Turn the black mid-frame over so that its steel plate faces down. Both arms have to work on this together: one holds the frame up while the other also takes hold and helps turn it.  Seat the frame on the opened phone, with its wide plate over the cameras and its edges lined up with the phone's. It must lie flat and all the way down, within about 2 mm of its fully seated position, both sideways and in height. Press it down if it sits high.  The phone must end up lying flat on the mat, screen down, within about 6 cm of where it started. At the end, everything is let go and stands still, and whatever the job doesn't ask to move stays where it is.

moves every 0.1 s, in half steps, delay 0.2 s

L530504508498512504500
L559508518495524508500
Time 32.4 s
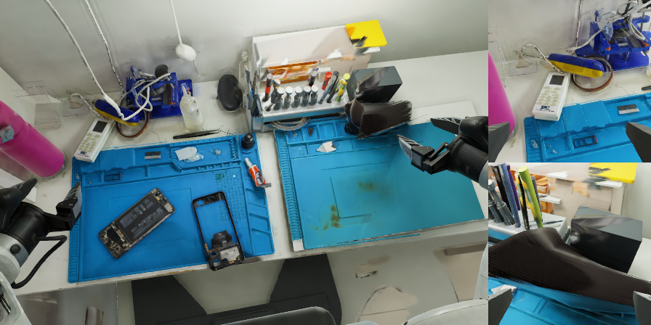C569 R588665330459556572587502548080e581654218 L413665304509557582599501489080e446655189

L557508516495524508500
L557508516495524508500
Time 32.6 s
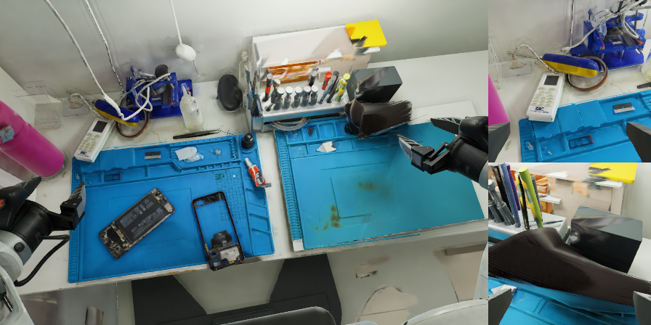C569 R588665330459556572587502548080e581654218 L415665304510557581599502486080e446655188

L565508518495528510500
L555508516497524508500
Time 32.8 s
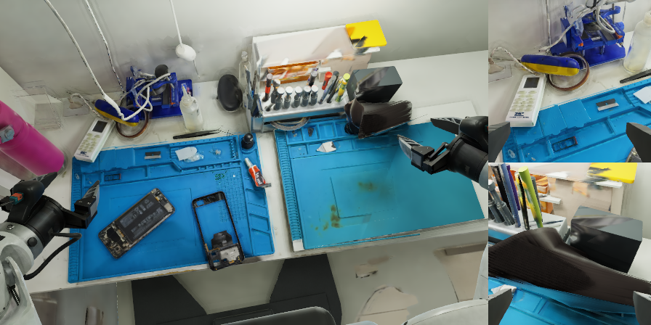C569 R588665330459556572587502548080e581654218 L423667306517560578597505475080e441654189

L553508516495524508500
L563512518495528510500e470504530
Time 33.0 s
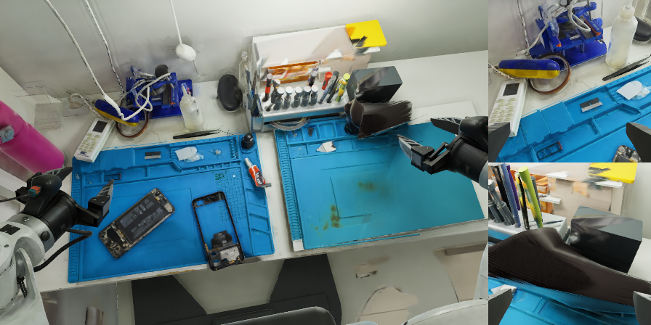C569 R588665330459556572587502548080e581654218 L428667308521561576594507468080e438654189

L549506515497522508500e482504527
L551508513498522506500
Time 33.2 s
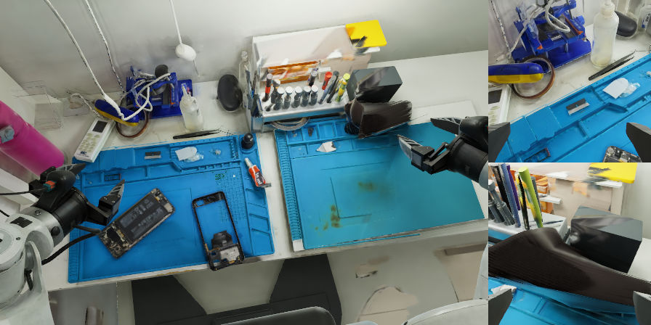C569 R588665330459556572587502548080e581654218 L435669310527564572590510458080e435654191

L559510516495530510500
L545508511495522508500
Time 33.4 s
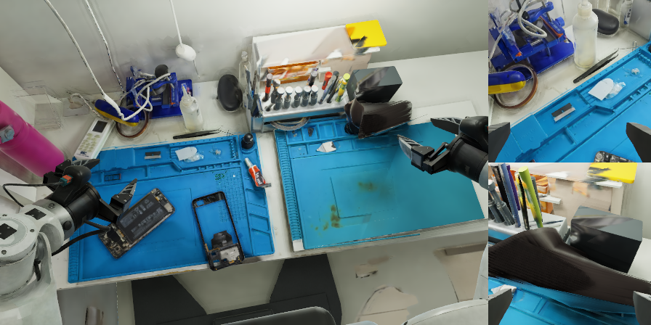C569 R588665330459556572587502548080e581654218 L439669311530565570587511452080e433654193

L543508513497522510500
L559512514495530512500
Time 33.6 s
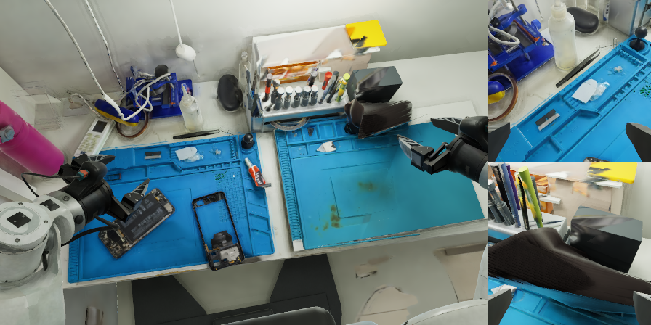C569 R588665330459556572587502548080e581654218 L446670312536567565580513442080e428654197

L567512515495536514500e470500560
L565512514497536514500e476498563
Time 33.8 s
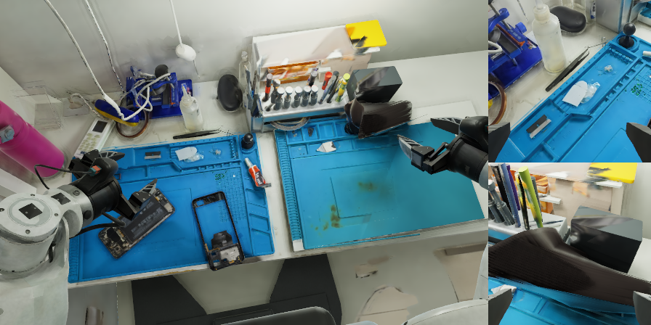C569 R588665330459556572587502548080e581654218 L449671313538569562577514438080e426654199

L565512514497536514493
L559512512497536514493
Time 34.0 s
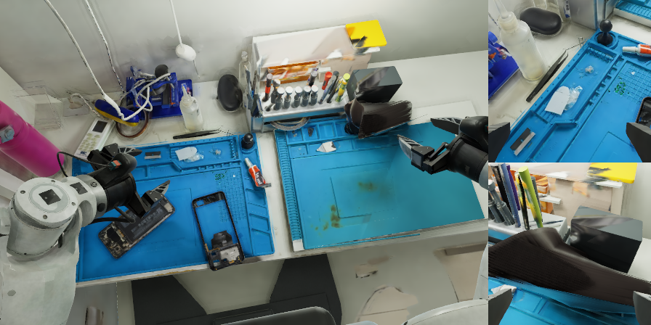C569 R588665330459556572587502548080e581654218 L456673314542572555567517428080e423654205

L557512512497536514490
L553514510497534516493
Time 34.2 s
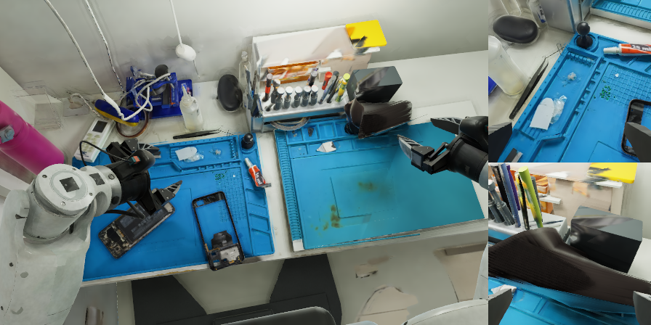C569 R588665330459556572587502548080e581654218 L465675315546575547553519418076e419653213

L552512508499534516490
L550512505499536514493e475474570
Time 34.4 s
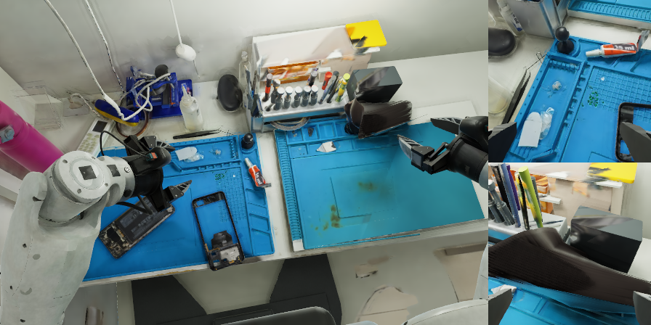C569 R588665330459556572587502548080e581654218 L469676316548578542544520413071e418652218

L546514505499536516490e473468570
L540516505499534518493
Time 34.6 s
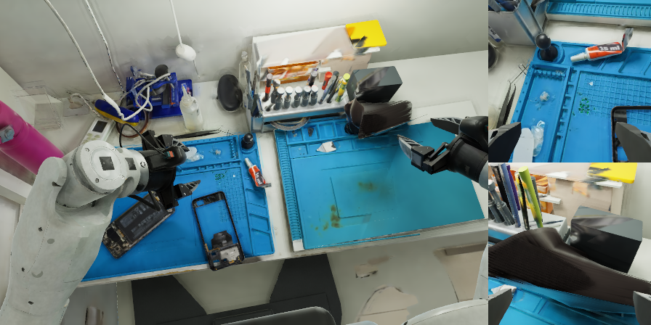C569 R588665330459556572587502548080e581654218 L476677316548581533529521407064e416650227

L540514501499534516490
L540512501499536514493
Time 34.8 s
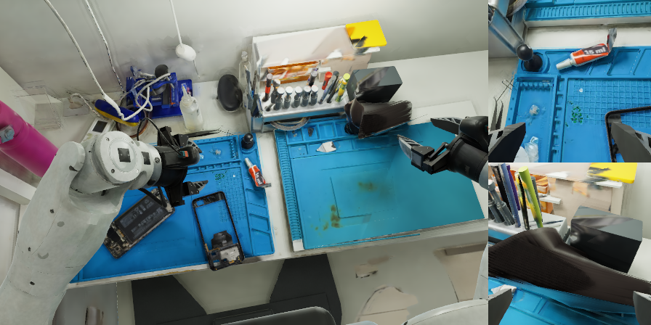C569 R588665330459556572587502548080e581654218 L481679316547584526515522404058e414647233

L536512498499536516490e492462566
L534514498501534516493e490456565
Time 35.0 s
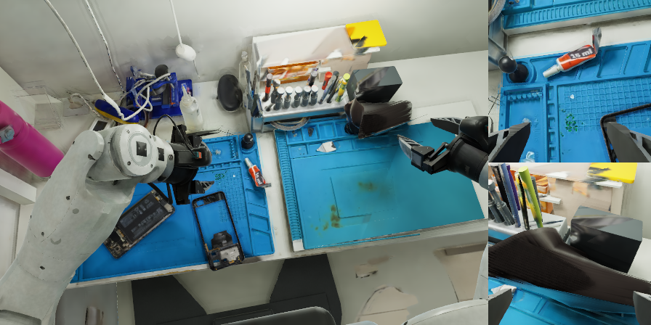C569 R588665330459556572587502548080e581654218 L484680316546586521505522402053e414646238

L524516498503534518489
L524514494501534516492
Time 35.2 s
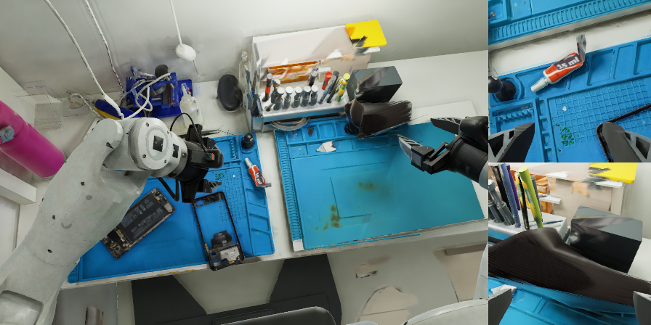C569 R588665330459556572587502548080e581654218 L489682315544589513488521403045e414642246

L525514490501534514490
L521514489501534514493e503462550
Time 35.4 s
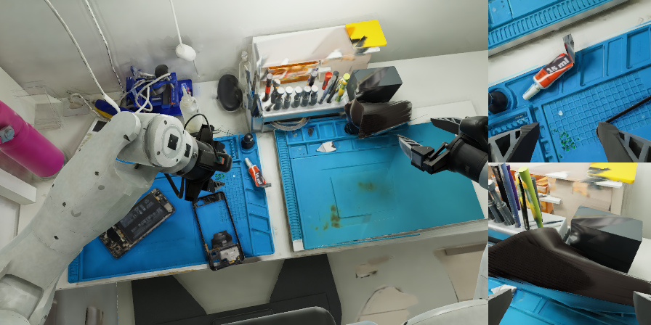C569 R588665330459556572587502548080e581654218 L491684315540591510478520405040e414640250

L519516485503534516490e499456550
L509514489505534518493
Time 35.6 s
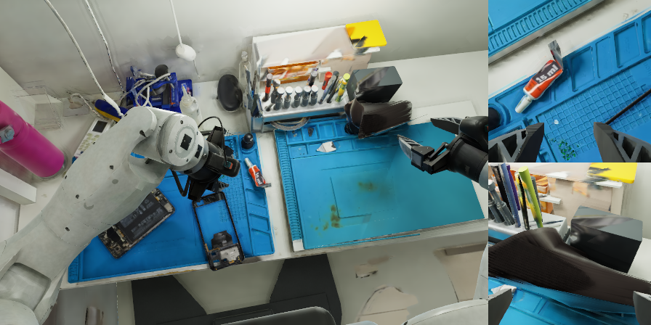C569 R588665330459556572587502548080e581654218 L493685314537593505465519408034e416639254

L511516485503536516490
L509516483503534516493
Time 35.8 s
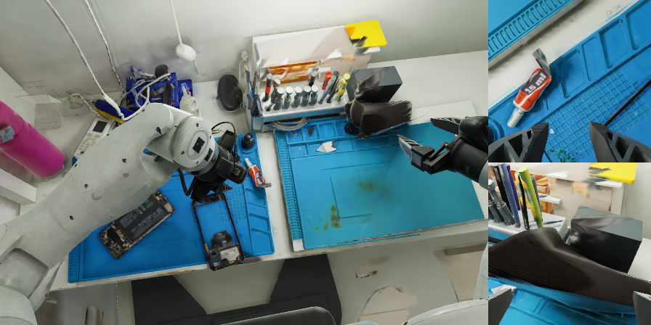C569 R588665330459556572587502548080e581654218 L496687311531595501450517415027e416634260

L505516478505534516500e504462534
L504516476505534514500e500454536
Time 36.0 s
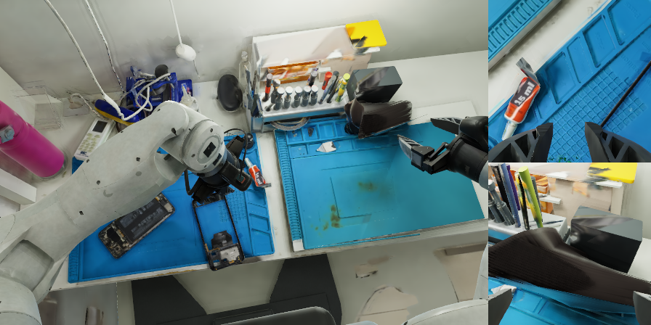C569 R588665330459556572587502548080e581654218 L497688310527596499441515421022e418632262

L494514478507536517500
L494514474505536516500
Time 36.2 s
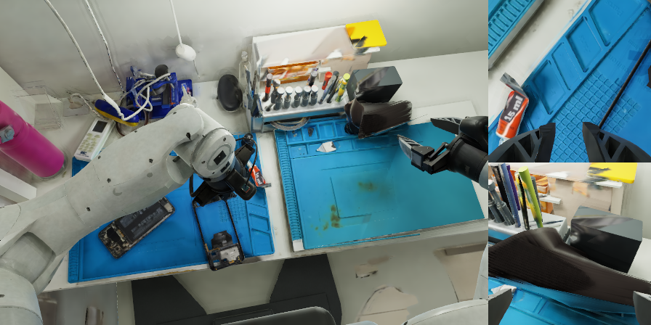C569 R588665330459556572587502548080e581654218 L498691307520598497429512431019e419629266

L494514472505532514500
L494514474505528512500e499462522
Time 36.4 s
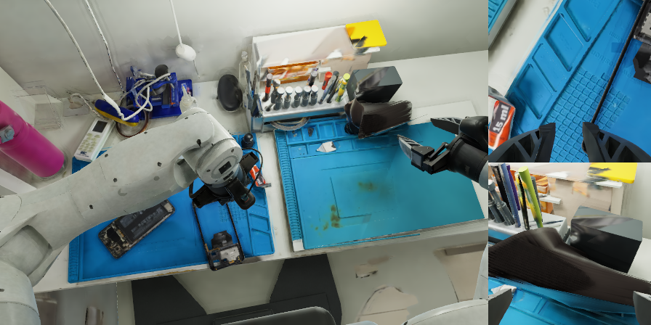C569 R588665330459556572587502548080e581654218 L497692304513599496420509441019e419626268

L494510478503522508500e496454526
L489504487505518508500
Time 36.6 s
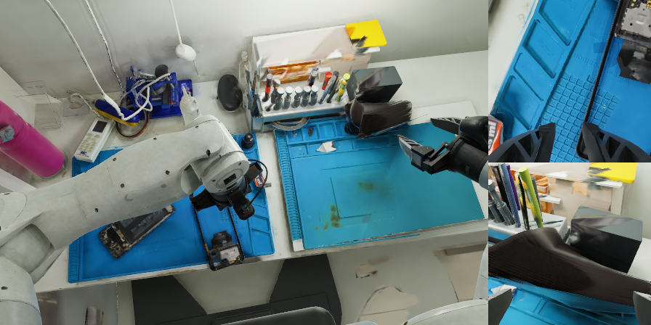C569 R588665330459556572587502548080e581654218 L496694301509600497413506450019e419624270

L491504489504514506500
L493506489502510504500
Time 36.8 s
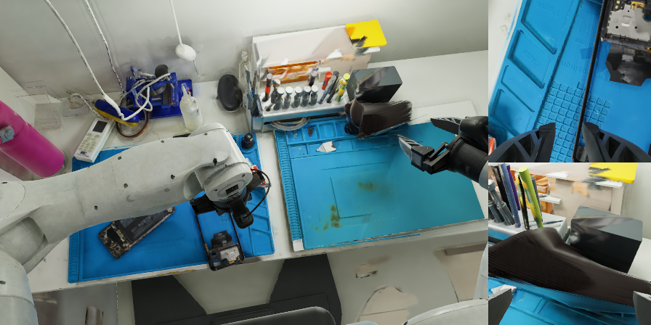C569 R588665330459556572587502548080e581654218 L496695299505600498410504457019e419620272

L495504492502508504500e501462518
L495504492502508504500e503454522
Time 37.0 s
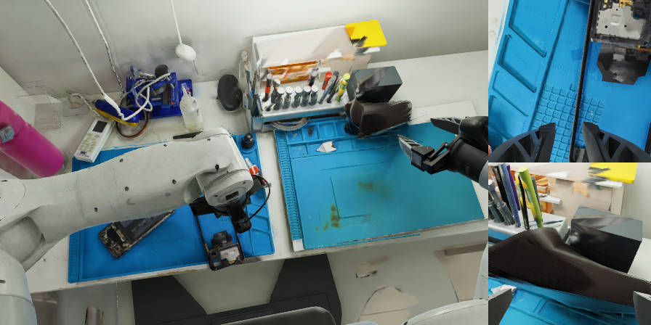C569 R588665330459556572587502548080e581654218 L495695298504600498408503461019e419619273

L492500497504510506500
L494502494502510504500
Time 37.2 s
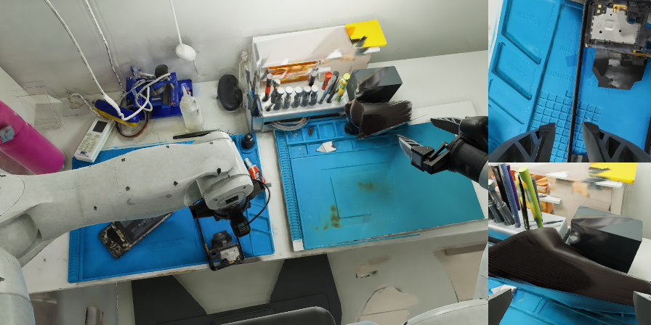C569 R588665330459556572587502548080e581654218 L495696297503600498407502463019e419616274

L499502492502508502500
L498500496e503476510
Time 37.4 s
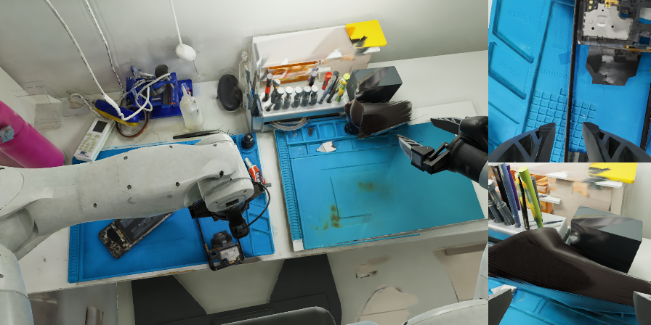C569 R588665330459556572587502548080e581654218 L494696296501600499406500466019e419614275

Le503478510
L498498504
